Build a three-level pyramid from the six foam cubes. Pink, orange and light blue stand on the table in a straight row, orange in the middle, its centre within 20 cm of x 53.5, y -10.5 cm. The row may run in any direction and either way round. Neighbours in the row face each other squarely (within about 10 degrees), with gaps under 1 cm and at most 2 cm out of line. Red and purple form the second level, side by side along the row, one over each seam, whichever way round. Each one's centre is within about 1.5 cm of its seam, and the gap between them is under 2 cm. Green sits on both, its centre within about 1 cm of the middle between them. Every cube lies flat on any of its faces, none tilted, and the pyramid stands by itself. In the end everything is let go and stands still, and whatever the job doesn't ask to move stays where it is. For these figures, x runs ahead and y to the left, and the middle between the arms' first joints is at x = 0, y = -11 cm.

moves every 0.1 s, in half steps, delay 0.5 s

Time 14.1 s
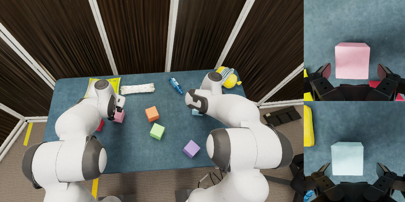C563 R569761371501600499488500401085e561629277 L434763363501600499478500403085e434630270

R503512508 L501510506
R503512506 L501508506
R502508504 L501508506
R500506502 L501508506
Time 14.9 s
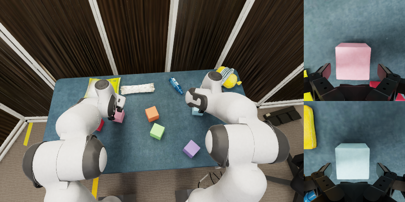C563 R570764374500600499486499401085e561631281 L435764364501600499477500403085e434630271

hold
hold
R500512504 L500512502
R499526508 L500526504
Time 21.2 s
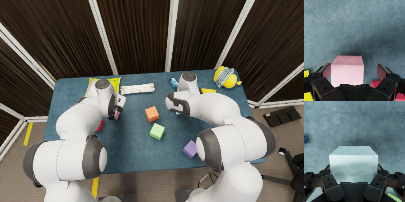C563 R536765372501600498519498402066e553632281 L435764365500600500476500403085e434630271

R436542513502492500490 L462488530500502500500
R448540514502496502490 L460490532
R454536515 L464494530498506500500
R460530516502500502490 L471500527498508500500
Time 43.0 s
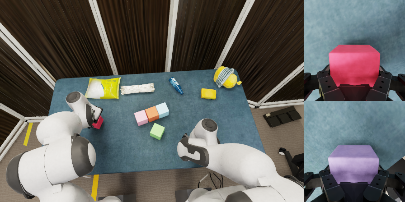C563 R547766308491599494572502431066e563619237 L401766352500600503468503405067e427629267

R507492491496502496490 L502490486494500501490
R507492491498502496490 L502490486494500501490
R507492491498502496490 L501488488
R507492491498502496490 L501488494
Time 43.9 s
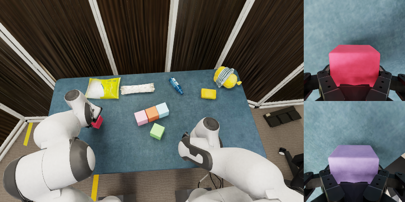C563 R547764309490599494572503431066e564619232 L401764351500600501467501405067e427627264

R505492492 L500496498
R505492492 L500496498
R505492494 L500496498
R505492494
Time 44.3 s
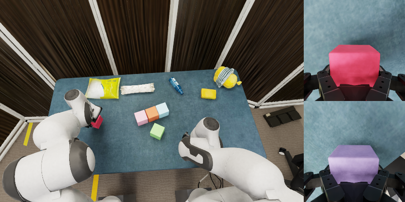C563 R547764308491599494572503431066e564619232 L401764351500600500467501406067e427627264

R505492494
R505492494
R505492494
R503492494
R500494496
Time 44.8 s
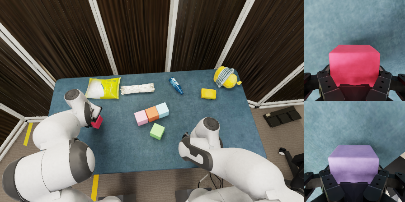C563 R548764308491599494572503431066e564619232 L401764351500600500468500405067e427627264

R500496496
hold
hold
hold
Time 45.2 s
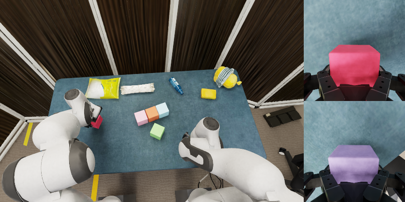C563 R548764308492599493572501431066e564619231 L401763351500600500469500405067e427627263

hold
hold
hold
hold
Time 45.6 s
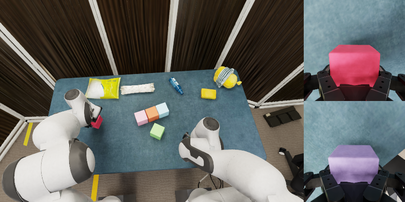C563 R548763308492599494572501430066e564619230 L401763351500600500469500405067e427627263

R491478513500506500490
R481456526500510500490
R464450548500512500490
R450450569500514500490
R443460576500514500490
R435476581498516502490
R428490583496516504490
R426502584494516503490
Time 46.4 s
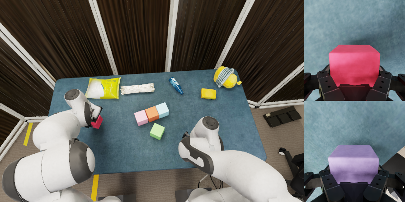C563 R547761308492599493570500428066e564619228 L401763351500600500469500405067e427627263

R424508586494516503490
R422510590494516503490
R422510588494516503490
R422510590494516503490
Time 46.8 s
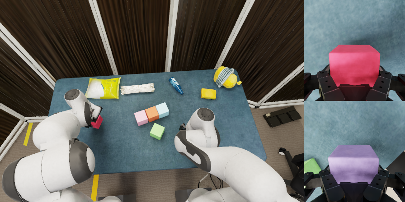C563 R540753319493600497564502423066e562619230 L401763351500600500469500405067e427627263

R419510592493518505490
R422510590493516505490
R422510590493516505490
R422512590496516504490
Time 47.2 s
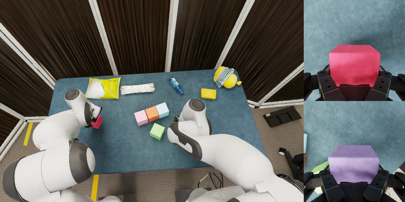C563 R532751330493600497558502418066e559619240 L401763351500600500469500405067e427627263

R420512590496518504490
R417512591496518504490
R422512590496516504490
R424518590496516504490
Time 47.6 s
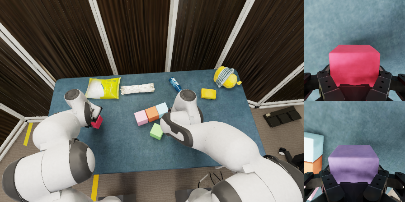C563 R523750341493600498551502414066e555620250 L401763351500600500469500405067e427627263

R430524585496514504490
R437528578494512501490
R444530566494510501490
R456526551496508502490
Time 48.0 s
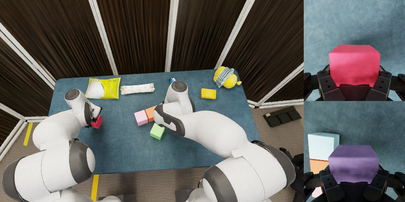C563 R514749352492600499544502410066e551622260 L401763351500600500469500405067e427627263

R465534540
R473538529
R475540523
R477540522
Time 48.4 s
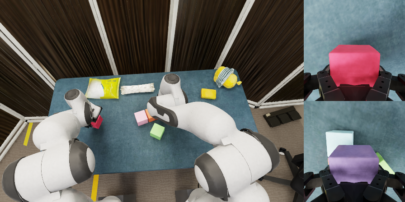C563 R507749361491600498538502408066e548625267 L401763351500600500469500405067e427627263

R477538524
R477536524
R477536526
R477534524
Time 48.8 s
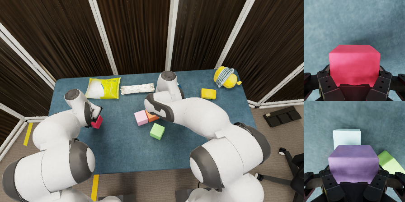C563 R504752365491600497536501407066e546628272 L401763351500600500469500405067e427627263

R477530522
R480526520
R482522520
R482520518
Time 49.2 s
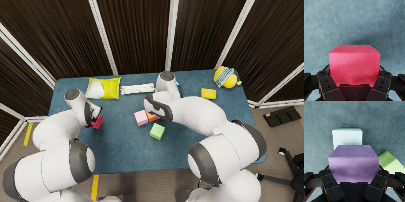C563 R503754366491600496536500407066e545629275 L401763351500600500469500405067e427627263

R484518516
R489514513
R489512511
R491510511
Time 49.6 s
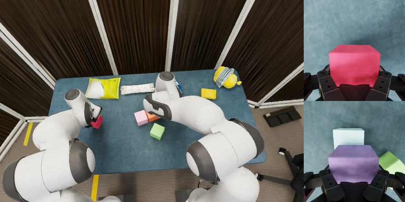C563 R502756366491600496536500407066e545630276 L401763351500600500469500405067e427627263

R491510511
R491512511
R491512509
R491512509
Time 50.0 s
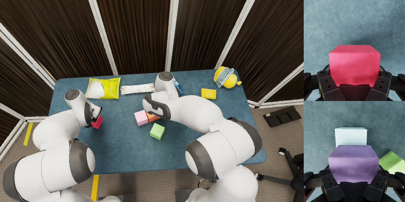C563 R501757368491600497536500407066e544631277 L401763351500600500469500405067e427627263

R491512509
R491512509
R491512509
R491512509
R495508508
R497504506
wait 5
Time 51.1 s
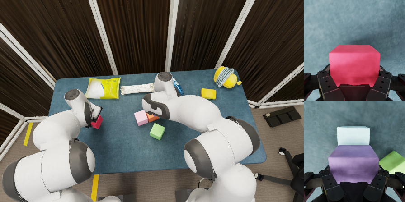C563 R500758368491600497536501407066e544631278 L401763351500600500469500405067e427627263

hold
hold
R500502500500500500519 L528494503500494500490
R500504498500498500519 L555490508500486500490
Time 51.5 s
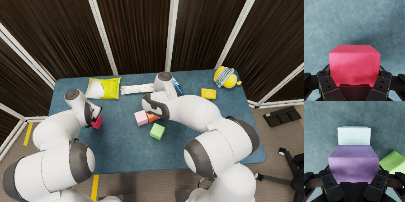C563 R500758369491600497536501407066e543632278 L401763351500600500469500405067e427627263

R500504500500498500519 L581484511500480500490
R500502500500498500510 L595480511500476500490
R502476496500498498500 L600478509500476500490
R503450494500498496500 L598476505498474500490
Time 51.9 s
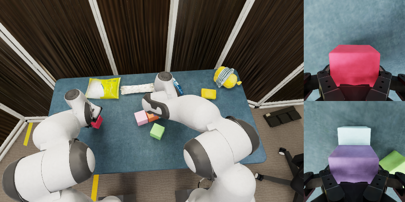C563 R500758369490600497535501406066e543632278 L401763351500600500469500405067e428627263

R505428491 L592476504498474502490
R512408479501500492500 L588476502496474502490
R521398472501500490500 L589478500494474501490
R539408454503492488500 L589478500494474499490
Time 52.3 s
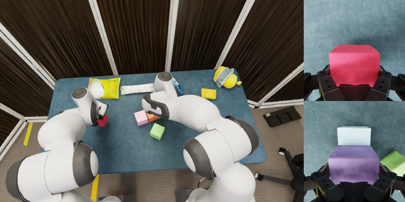C563 R500759369491600497535501406085e543632278 L412762353500600501476501403067e430626262

R553424437503484488500 L588476502494474501490
R567456419503470488500 L588476506494474501490
R575482404503458488500 L589474510494474501490
R580502398501448488500 L589474512494474501490
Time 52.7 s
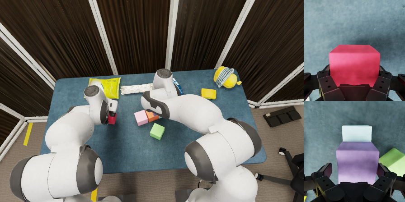C563 R499749369491600498535502407085e544629274 L428759355500600503490503401067e434625260

R580514398503444488500 L589474514494474501490
R579522404505442491500 L589476514494474501490
R579526408507442493500 L589476514494474501490
R576532412507442495500 L589478514494474503490
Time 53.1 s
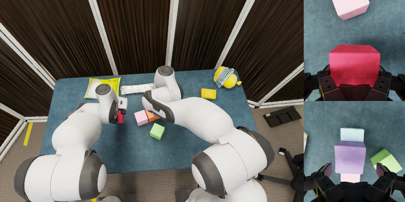C563 R503741365493600500542503409085e547625267 L441756355500600503500503400067e437625259

R574536416507442495500 L589478516494474503490
R567550425505444494500 L591484518494474503490
R558560434504450496500 L590488520494474503490
R548564445504456496500 L584494521492474503490
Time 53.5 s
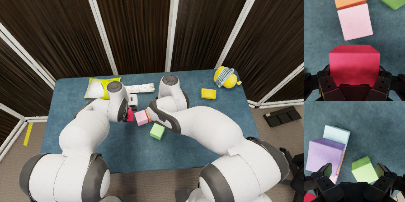C563 R512745352497600499566501425085e551622258 L456753357501600503513503401067e440625258

R539548458502466496500 L562502519492480503490
R529530473502476496500 L544520519492486503490
R522514484502484496500 L528534519494490503490
R519504492502488496500 L522542519494494503490
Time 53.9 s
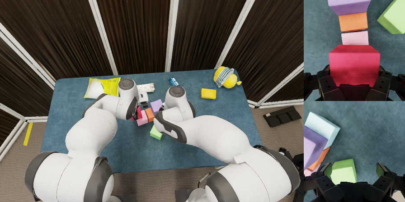C563 R520752342498600500582501443085e553621254 L470749358501600503525503403067e443625258

R517502494502490496500 L520542518494494503490
R517502492502492496500 L522538521496496504490
R517502492500492496500 L522532521
R517502492500492496500 L520528522
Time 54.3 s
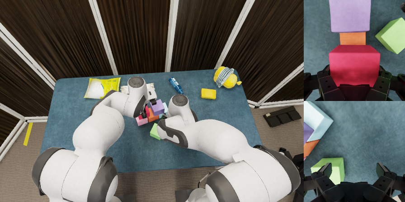C563 R522758338498600500588501452085e553621254 L478748359501600503531502405067e445626260

R517502492500492496500 L520526522
R517502492500492496500 L518526522
R517502492500492496500 L518524520
R517502492500492496500 L516520520
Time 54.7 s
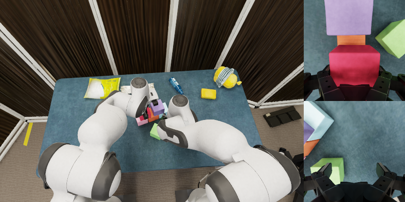C563 R522758338498600500588502453085e553621254 L480753359500600500533500406067e446628264

R515502492 L512516517
R511500491 L510512517
R505498492 L510510517
R500496496 L510510517
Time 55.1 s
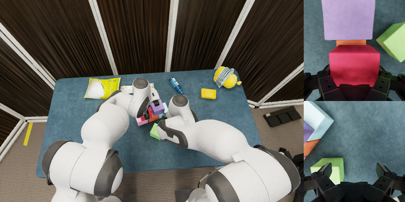C563 R522758338498600500589502454085e553621254 L481755359500600500533500406067e447629266

R498494498 L510510517
R496494498 L510510517
R496494498 L510510517
R496494498 L508510515
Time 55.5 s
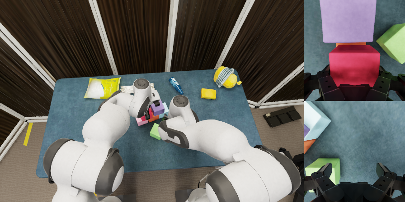C563 R525759338500600500590500456085e554621254 L482756360500600500533500406067e448629266

R496494498 L505508511
R496494498 L499506506
R498494498
R498496498 L494498497
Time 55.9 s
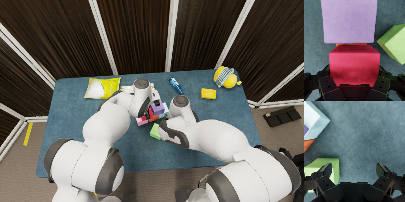C563 R525759338500600500590500457085e554621254 L482757360500600500533501406067e448630267

L494498495
L494498495
L494498495
L494498495
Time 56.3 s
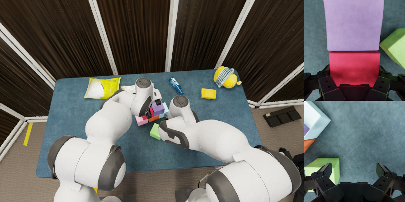C563 R525759338500600500590500457085e554621254 L483758362499600500534501406067e449631269

L495498493
L495498493
L495498493
L495500493500498500519
L495500493500498500519
L495500493500500500519
L497500494500500500510
L495478489
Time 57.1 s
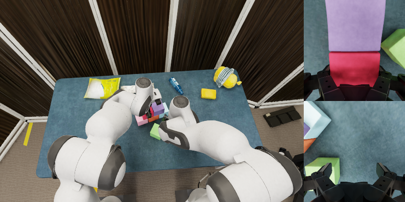C563 R524759337500600501590500457085e554620254 L483758362500600500534501406067e448631269

L496454485
L490426483
L484402480
L461400472
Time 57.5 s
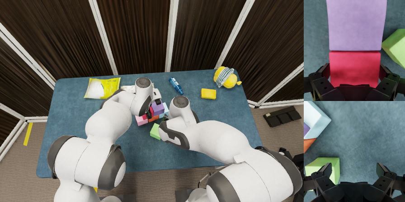C563 R524759337500600501590500457085e554620253 L483758362499600500535501406085e448631269

L441408465
R472498497 L421438453
R444498494 L406464441
R420498493 L401484435496506500500
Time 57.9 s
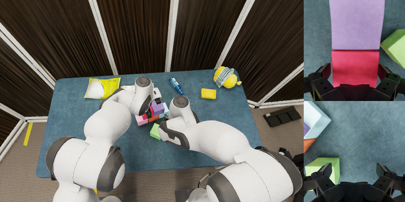C563 R524759337500600501590500457085e554620253 L483754363500600501535501406085e448630267

R406500496 L399494430496506498500
R407504500 L409496432496506498500
R417510503 L420496437498506496500
R431516504 L436496445500506496500
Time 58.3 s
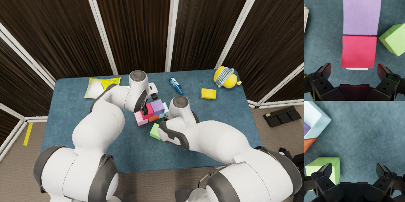C563 R523759337500600501590500457085e553620253 L475742362499600502537502407085e444626260

R451516509 L461494455503506494500
R463524510 L468496462503506494500
R471526511 L474496465503506494500
R475530511 L473496469503506494500
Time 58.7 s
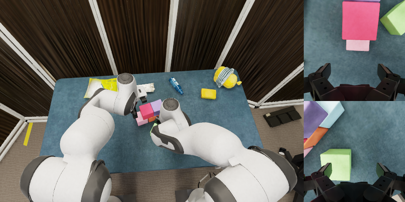C563 R510757334500600502590501457085e551621253 L460743356497600499537500407085e440623255

R475530511 L475496471505504494500
R475528511 L477496471505504494500
R475526511 L477496471505506494500
R475524511 L479496472503506494500
